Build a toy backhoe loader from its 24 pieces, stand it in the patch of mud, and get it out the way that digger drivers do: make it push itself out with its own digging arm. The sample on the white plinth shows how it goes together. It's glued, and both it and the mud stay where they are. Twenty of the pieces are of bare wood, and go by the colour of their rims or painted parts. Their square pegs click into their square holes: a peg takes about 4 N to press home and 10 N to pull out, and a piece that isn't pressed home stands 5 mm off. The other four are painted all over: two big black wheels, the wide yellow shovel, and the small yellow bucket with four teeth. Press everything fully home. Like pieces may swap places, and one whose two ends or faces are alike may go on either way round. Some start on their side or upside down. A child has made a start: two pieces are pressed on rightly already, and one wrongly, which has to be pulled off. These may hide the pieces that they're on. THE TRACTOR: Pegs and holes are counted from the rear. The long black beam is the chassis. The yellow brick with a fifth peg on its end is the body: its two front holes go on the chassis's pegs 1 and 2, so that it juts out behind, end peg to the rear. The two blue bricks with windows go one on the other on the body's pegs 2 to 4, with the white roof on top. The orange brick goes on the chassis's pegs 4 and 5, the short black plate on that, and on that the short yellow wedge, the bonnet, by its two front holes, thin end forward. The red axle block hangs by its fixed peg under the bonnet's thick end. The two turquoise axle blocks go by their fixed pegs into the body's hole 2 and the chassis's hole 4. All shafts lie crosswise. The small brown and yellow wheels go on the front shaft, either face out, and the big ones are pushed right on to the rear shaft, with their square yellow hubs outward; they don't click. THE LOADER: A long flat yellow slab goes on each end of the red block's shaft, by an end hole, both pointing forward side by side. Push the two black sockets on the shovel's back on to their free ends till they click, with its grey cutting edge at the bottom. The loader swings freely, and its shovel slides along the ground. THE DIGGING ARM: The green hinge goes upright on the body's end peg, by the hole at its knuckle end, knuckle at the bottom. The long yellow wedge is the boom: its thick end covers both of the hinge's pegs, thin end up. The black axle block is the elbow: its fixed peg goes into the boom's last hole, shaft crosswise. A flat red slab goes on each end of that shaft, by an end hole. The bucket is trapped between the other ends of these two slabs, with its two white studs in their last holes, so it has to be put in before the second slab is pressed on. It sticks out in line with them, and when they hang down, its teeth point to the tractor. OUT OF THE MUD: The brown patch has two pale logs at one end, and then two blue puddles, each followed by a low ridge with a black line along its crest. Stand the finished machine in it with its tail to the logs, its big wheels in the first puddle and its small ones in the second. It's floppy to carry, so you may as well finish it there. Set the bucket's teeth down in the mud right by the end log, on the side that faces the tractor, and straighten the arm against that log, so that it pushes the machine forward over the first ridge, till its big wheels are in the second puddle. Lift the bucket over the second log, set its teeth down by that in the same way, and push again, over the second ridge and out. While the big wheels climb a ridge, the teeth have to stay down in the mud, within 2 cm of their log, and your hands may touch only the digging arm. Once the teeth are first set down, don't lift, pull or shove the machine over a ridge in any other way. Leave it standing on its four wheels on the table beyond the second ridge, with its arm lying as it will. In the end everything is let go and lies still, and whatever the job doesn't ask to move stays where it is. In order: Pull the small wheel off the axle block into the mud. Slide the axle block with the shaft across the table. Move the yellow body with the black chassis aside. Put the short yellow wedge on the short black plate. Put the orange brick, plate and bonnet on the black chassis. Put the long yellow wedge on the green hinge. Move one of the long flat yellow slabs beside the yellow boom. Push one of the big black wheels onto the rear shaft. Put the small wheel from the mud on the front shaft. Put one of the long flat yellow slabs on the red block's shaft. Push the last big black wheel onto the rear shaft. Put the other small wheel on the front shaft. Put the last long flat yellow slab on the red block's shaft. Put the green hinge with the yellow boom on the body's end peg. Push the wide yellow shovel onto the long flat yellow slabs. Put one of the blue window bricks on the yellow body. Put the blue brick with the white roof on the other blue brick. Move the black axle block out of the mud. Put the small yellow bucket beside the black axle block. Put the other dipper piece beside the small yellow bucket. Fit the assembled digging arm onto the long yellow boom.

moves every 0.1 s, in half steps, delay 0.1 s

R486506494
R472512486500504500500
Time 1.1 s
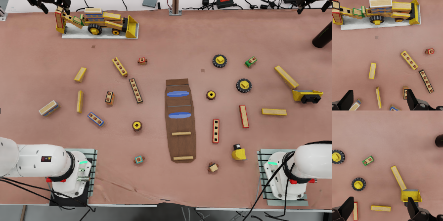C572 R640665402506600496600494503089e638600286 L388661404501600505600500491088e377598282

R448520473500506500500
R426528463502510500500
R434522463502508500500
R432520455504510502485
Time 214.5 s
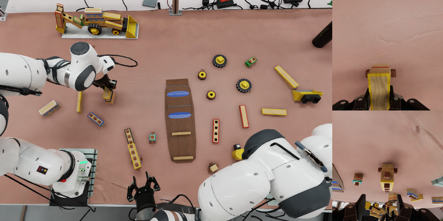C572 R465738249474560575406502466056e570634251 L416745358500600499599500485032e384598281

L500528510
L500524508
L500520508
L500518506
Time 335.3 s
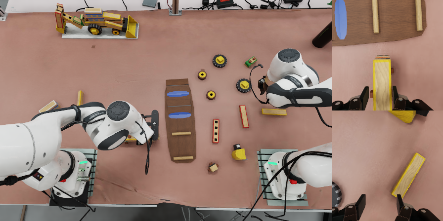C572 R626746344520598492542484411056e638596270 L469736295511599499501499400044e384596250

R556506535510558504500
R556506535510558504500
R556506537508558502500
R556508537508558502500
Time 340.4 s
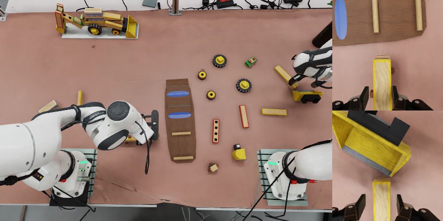C572 R673758372503600499412502453056e642606299 L469736295511599499501499400044e384596250

R498522504502498506500
R498516502502498506500
R496514502502498506500
R496514502502498506500
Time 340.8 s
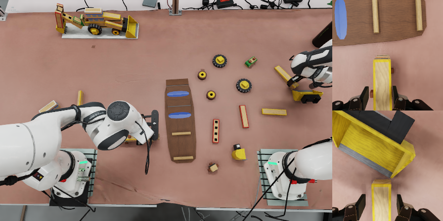C572 R673762372502600499412502453056e642608302 L469736295511599499501499400044e384596250

R496512502502498506500
R496512502502498506500
R496508502502498506500
R496506502502498506500
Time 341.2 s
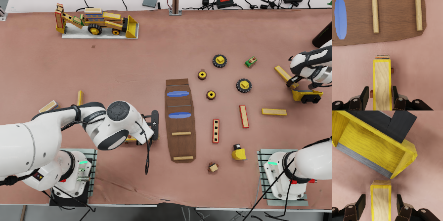C572 R673763372502600499412501452056e642608303 L469736295511599499501499400044e384596250

R496504502502498506500
R496502502502498506500
R496502502
R496500502
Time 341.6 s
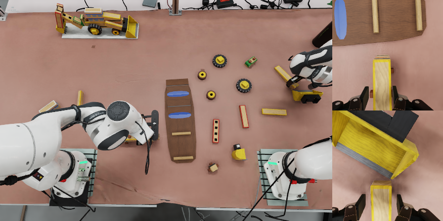C572 R673764372502600499412501452056e642609303 L469736295511599499501499400044e384596250

hold
hold
hold
hold
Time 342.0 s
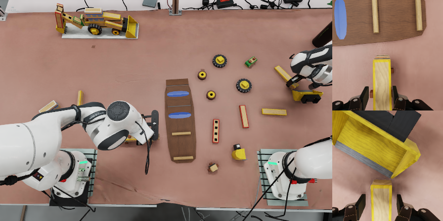C572 R673764372500600500412500452056e643609304 L469736295511599499501499400044e384596250

R498500500500500500460
R498500498500500500460
R498500498500500500460
R500500498500500500462
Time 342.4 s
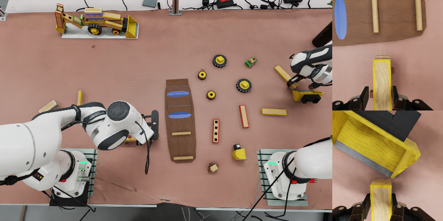C572 R672764372499600500413500452039e643609304 L469736295511599499501499400044e384596250

R500500498500500500469
R500500498500500500468
R500500498500500500469
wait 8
R498482498
R498466498
R494452502500488500490
R490440504500478500490
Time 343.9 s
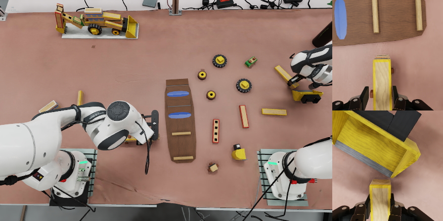C572 R672764372499600500412500452032e643609303 L469736295511599499501499400044e384596250

R484444506500462500490
R482452506500452498490
R482464506498446498490
R478474506498444498490
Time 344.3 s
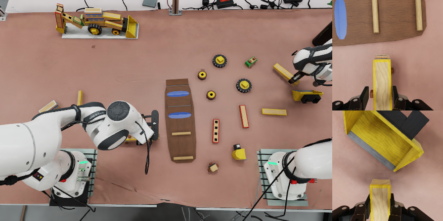C572 R671758375498600502422500437032e643606300 L469736295511599499501499400044e384596250

R478478508498442498490
R480480510498442498490
R484478510498442498490
R486478510498442498490
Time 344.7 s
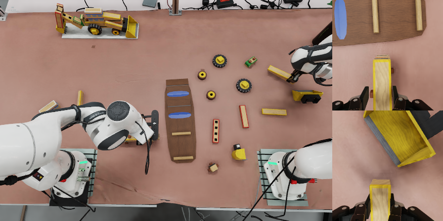C572 R667757376498600501444500417032e643606299 L469736295511599499501499400044e384596250

R488478510498442498490
R488478510498442498490
R488478510498442498490
R488478510498444496490
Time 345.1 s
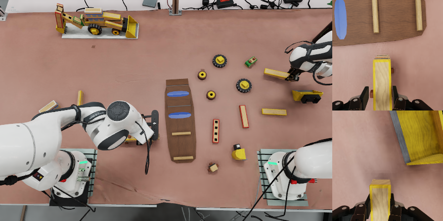C572 R664756378497600501466500406032e643606299 L469736295511599499501499400044e384596250

R488478510498444496490
R488478510498442496490
R488480510498442496490
R490480510498442496490
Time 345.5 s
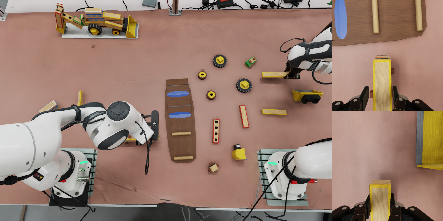C572 R661755381497600501494501400032e643606299 L469736295511599499501499400044e384596250

R492480510498442496490
R492480512498442496490
R492482512498442496490
R490482512498444496490
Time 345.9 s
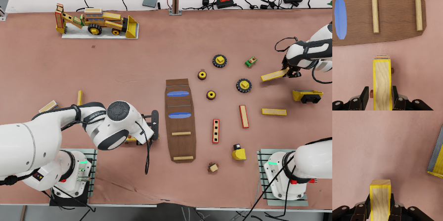C572 R657753383497600501527502404032e643606299 L469736295511599499501499400044e384596250

R490484512498444496490
R490484512498442494490
R492486512498442494490
R492486512498442494490
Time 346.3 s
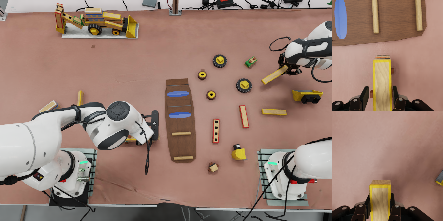C572 R654752386496600501553503416032e643606299 L469736295511599499501499400044e384596250

R492488514498442496490
R494488514498442494490
R494488514498442494490
R494490516498444494490
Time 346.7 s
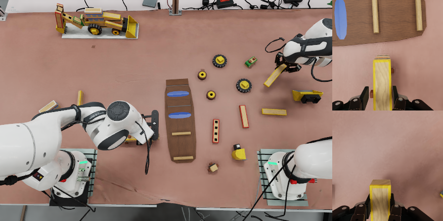C572 R651751387496600501573504432032e643606299 L469736295511599499501499400044e384596250

R494492516498444494490
R494492516498444494490
R494494516498442494490
R494494518498442494490
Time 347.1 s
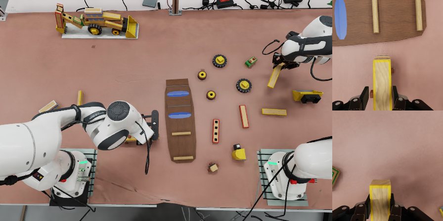C572 R648749390496600501591504459032e643606300 L469736295511599499501499400044e384596250

R494494518498442494490
R494494518498442494490
R494494518498444494490
R494494518498444494490
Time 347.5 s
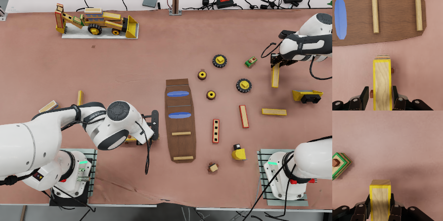C572 R645749392496600501599504484032e643607300 L469736295511599499501499400044e384596250

R494494518498444494490
R494494518498442494490
R494494518498442494490
R494494518498442494490
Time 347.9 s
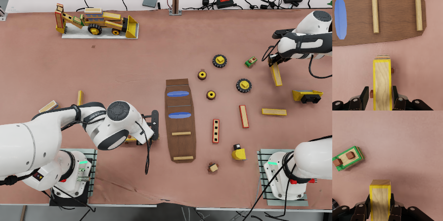C572 R642748394496600501599504516032e643607301 L469736295511599499501499400044e384596250

R494494520500444492490
R494494520500444492490
R494494518500444492490
R494494518498442494490
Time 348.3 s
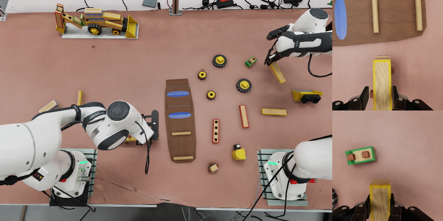C572 R639747396496600501590503543032e643608302 L469736295511599499501499400044e384596250

R496494518498442494490
R496494520498442494490
R496494520498444492490
R494494520498444492490
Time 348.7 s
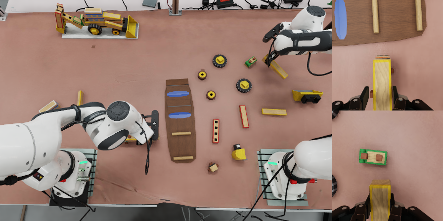C572 R636746398496600501573502568032e644608303 L469736295511599499501499400044e384596250

R494494520500444492490
R494494520500442494490
R494494520500442494490
R496494520498444492490
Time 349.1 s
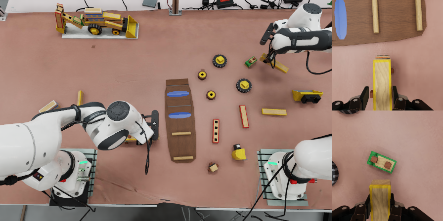C572 R633745401496600501551501586032e644609304 L469736295511599499501499400044e384596250

R496494522498444492490
R494494522500444492490
R494494522500444492490
R494494520500444492490
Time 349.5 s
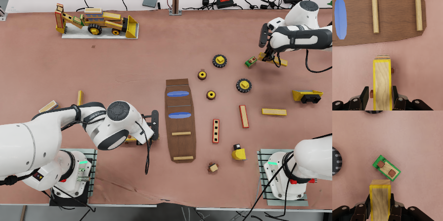C572 R630744403496600501524500597032e644610305 L469736295511599499501499400044e384596250

R494494520498444492490
R494494522498442492490
R494494522500442492490
R496494522500444492490
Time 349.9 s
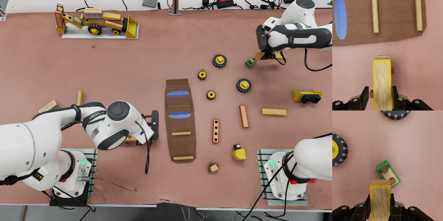C572 R627743404497600501499499600032e645611306 L469736295511599499501499400043e384596250

R496494522500444492490
R496494522500444492490
R496494522500446492490
R496496520498450492490
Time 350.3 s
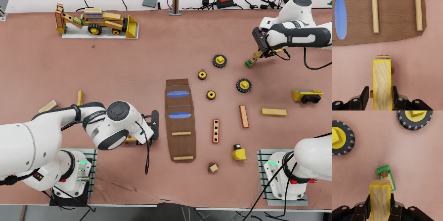C572 R624742407497600501470498595032e645612307 L469736295511599499501499400043e384596250

R502498516498466492490
R504502516498472494490
R506504516500474494490
R508510512500478494490
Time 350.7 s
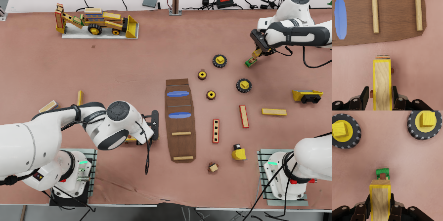C572 R622742408497600500450498586032e646613309 L469736295511599499501499400043e384596250

R510514510500484492490
R510514510500488492490
R510510510500492492490
R508504512502496494490
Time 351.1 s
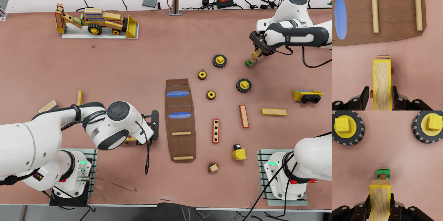C572 R622744409497600500443499582032e647614310 L469736295511599499501499400043e384596250

R510500512502496494490
R510498510502498494490
R510498510502498494490
R508500508
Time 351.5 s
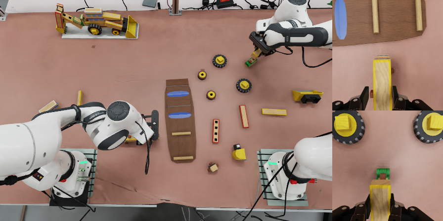C572 R622744409498600500442499582032e647614311 L469736295511599499501499400043e384596250

R506502504
hold
hold
hold
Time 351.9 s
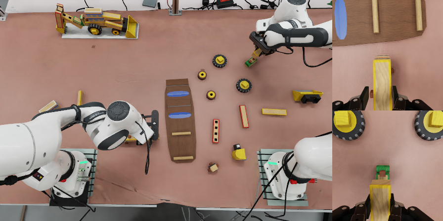C572 R623744410500600501441499581032e647615311 L469736295511599499501499400043e384596250

hold
hold
hold
hold
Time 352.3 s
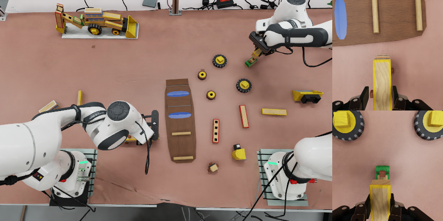C572 R623744410500600500442500582032e647615311 L469736295511599499501499400043e384596250

R500504500
R500508500
R500508500
R500508500
R500506500
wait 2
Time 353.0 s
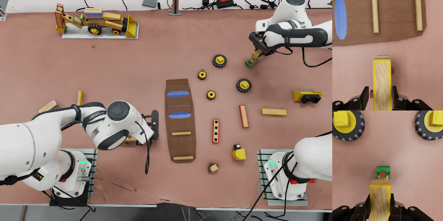C572 R623745410500600500442500582032e647615312 L469736295511599499501499400043e384596250

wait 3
R496506500
R492510498
R488518494502498500490
R482524490
R480526486
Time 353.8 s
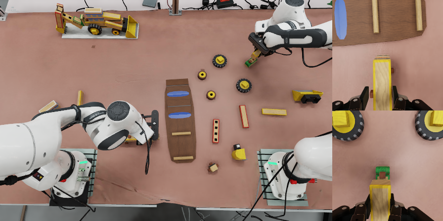C572 R622746410500600500442500581032e647616312 L469736295511599499501499400043e384596250

R482522486
R488520486
R492518488
R496516490
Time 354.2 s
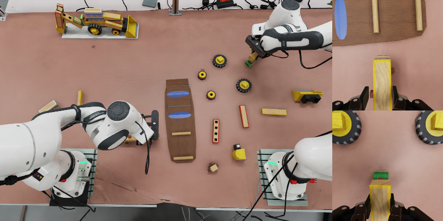C572 R620750409500600500442500581032e647617314 L469736295511599499501499400043e384596250

R496514490
R496512492
R498510492
R498508492
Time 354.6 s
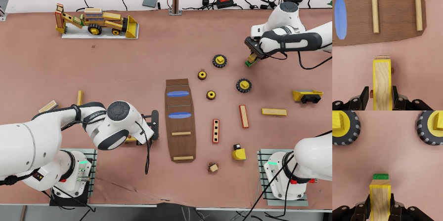C572 R619752408500600500442500581032e647618314 L469736295511599499501499400043e384596250

R498506492
R498504492
R498502494
R500502494
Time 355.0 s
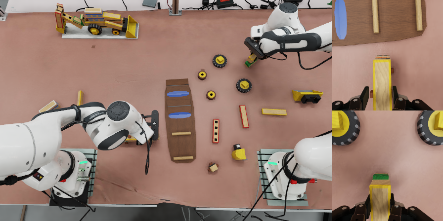C572 R619752408500600500442500581032e647618315 L469736295511599499501499400043e384596250

R500500494
R500500494
R502498494
R502496496
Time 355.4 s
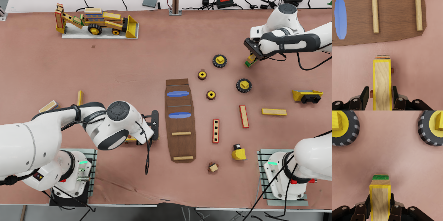C572 R619753408500600501442499581032e647618315 L469736295511599499501499400043e384596250

R502496496
R502496496
R502496496
R502496496
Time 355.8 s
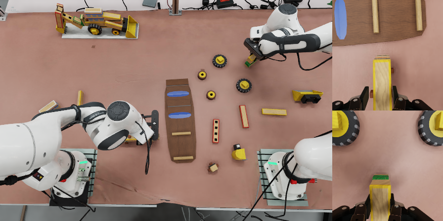C572 R619753408500600501441499581032e647618315 L469736295511599499501499400043e384596250

R502496498
R500496498
hold
hold
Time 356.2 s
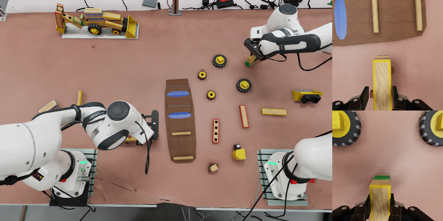C572 R619753407500600501441499581032e647617314 L469736295511599499501499400043e384596250

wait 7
R500502500
R500504500
R500504500
R500506500
R500506500
R500508500
R500508502
R500508502
R500508504
R498510504
R498510504
R498510504
R498512504
R498512504
R498512504
R498512504
R498512504
R498512504
R498512504
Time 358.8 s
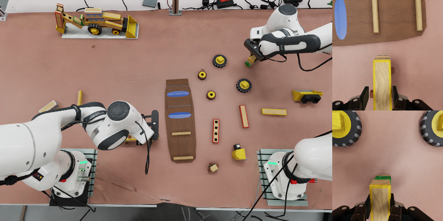C572 R619753407500600501442500581032e646617314 L469736295511599499501499400043e384596250

R500510502
R500510502
R498508502
R500500504
